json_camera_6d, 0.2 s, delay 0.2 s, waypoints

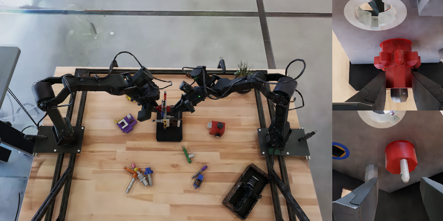R 41 -5 1037, -82 52 25, 4 -39 92, 35. L -42 -10 1039, 61 45 66, -7 85 -52, 20. Camera 1030, 0 -41 -91
{"right": {"position": [0.041, -0.005, 1.037], "rotation": [-0.573, -0.764, -0.296, 0.042, -0.388, 0.921], "gripper": 0.035}, "left": {"position": [-0.042, -0.010, 1.039], "rotation": [0.791, -0.269, -0.549, -0.068, 0.853, -0.517], "gripper": 0.020}}

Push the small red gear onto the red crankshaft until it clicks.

{"right": {"position": [0.043, -0.006, 1.035], "rotation": [-0.564, -0.770, -0.298, 0.047, -0.390, 0.920], "gripper": 0.035}, "left": {"position": [-0.042, -0.010, 1.039], "rotation": [0.792, -0.397, -0.464, -0.078, 0.688, -0.722], "gripper": 0.000}}
